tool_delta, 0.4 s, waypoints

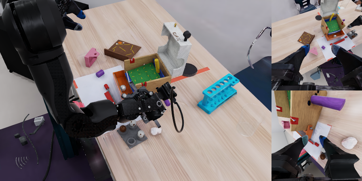R 19 707 605, -12 73 67, 54 62 -58, 34. L -192 551 855, 82 57 -2, -2 -1 -100, 66. Camera 771, 0 73 69, 100 0 0

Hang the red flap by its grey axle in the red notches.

R479495496494479446501 L500500500500500500501
